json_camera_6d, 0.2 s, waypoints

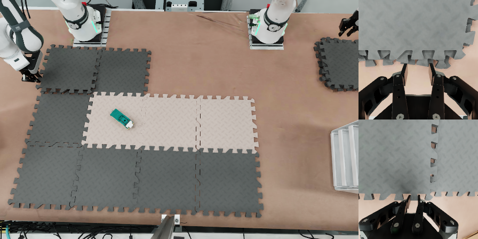R -743 -215 1131, -1 38 92, -3 92 -38, 26. L 896 -464 1164, 1 39 92, -100 -4 3, 42. Camera 1041, -1 -32 -95
{"right": {"position": [-0.743, -0.215, 1.131], "rotation": [1.000, 0.031, 0.003, -0.027, 0.923, -0.383], "gripper": 0.026}, "left": {"position": [0.896, -0.464, 1.164], "rotation": [-0.045, 0.920, -0.389, -0.999, -0.037, 0.026], "gripper": 0.042}}

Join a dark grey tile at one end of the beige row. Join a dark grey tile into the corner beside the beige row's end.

{"right": {"position": [-0.749, -0.211, 1.142], "rotation": [0.999, 0.034, 0.012, -0.027, 0.927, -0.374], "gripper": 0.000}, "left": {"position": [0.896, -0.464, 1.164], "rotation": [-0.044, 0.920, -0.389, -0.999, -0.037, 0.025], "gripper": 0.042}}
